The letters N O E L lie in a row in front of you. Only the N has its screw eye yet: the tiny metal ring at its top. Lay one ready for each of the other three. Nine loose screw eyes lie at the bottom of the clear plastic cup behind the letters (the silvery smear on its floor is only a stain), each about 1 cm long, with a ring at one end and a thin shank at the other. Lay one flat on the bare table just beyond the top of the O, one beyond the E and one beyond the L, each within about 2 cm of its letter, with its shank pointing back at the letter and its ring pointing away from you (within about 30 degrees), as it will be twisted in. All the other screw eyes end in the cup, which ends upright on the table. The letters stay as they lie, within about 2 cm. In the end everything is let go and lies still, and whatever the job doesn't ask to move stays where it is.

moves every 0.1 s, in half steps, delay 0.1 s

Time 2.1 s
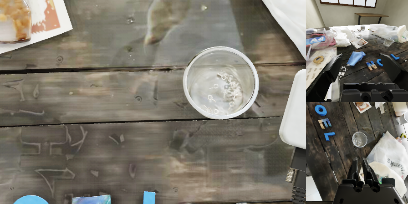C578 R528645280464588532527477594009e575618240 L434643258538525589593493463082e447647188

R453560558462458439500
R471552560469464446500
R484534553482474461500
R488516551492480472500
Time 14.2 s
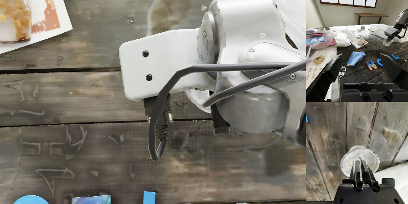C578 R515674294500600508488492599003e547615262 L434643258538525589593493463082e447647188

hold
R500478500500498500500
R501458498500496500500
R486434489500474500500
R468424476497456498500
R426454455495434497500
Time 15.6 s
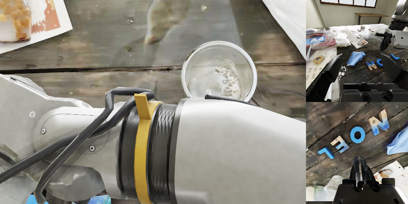C578 R473666271497600501411497545003e520610261 L434643258538525589593493463082e447647188

R487558499500472496500
R503544507501486498500
R504538505501494498500
R505528503
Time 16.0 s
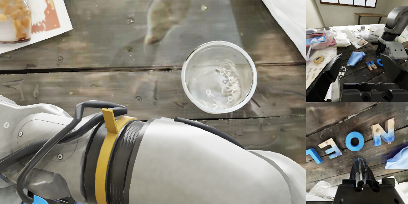C578 R470674270498600500405498531003e514615258 L434643258538525589593493463082e447647188

R505524503
R504520500
R504518498
R504512498
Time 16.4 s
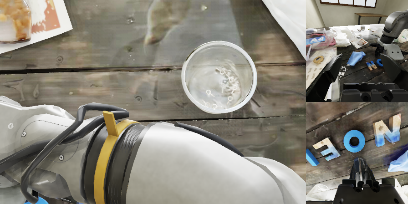C578 R470677271498600501405498532003e513617257 L434643258538525589593493463082e447647188

R504510498
R504508498
R504508498
R504508498
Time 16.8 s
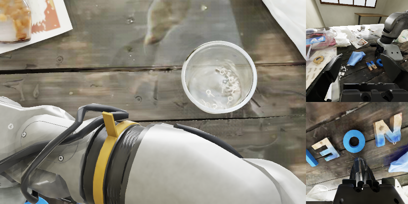C578 R470677271498600501405498532003e513617257 L434643258538525589593493463082e447647188

R504508498
R504508498
R504508498
R505508496
R504508498
R503504499
R503504499
R503504499
R503504499498500499514
R503504499500500500506
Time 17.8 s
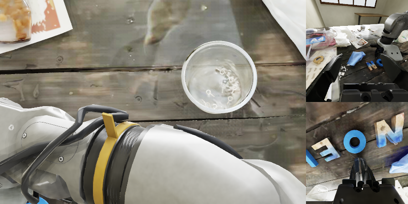C578 R470678271498600501405498532005e513617257 L434643258538525589593493463082e447647188

R504504498
R504504498
R503504499
R503504499
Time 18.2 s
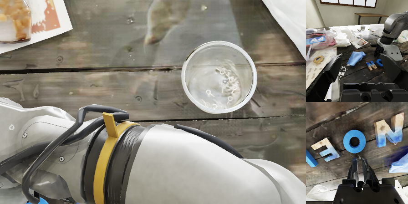C578 R470678271498600501405498532009e513617257 L434643258538525589593493463082e447647188

R503504499
R503496499
R504488498
R503464499498502499500
R500442500500504500500
R523420509497510501500
R548410517497516501500
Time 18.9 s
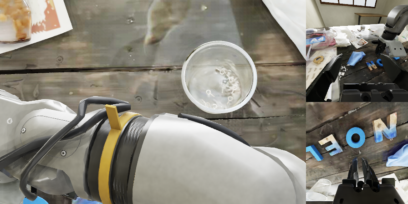C578 R472671272499600502405499533009e516613259 L434643258538525589593493463082e447647188

R585432530497520501500
R603462534496518502500
R618482541496518502500
R620488545496516502500
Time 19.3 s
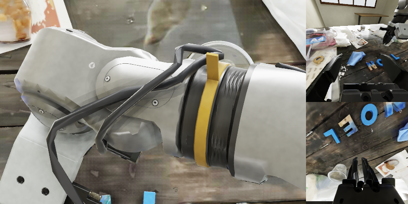C578 R488661280500600502411499546009e531606264 L434643258538525589593493463082e447647188

R610492543499514502500
R602498540499512502500e568486488
R578502533500508500500e546488490
R562506526499506502500
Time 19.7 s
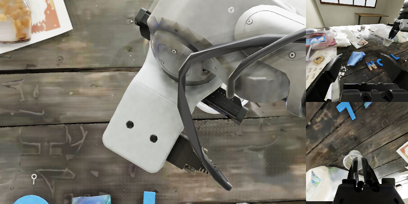C578 R508661288500600501416500554009e546605263 L434643258538525589593493463082e447647188

R540504519501506503500
R535502516501506503500
R517500510
R508498510
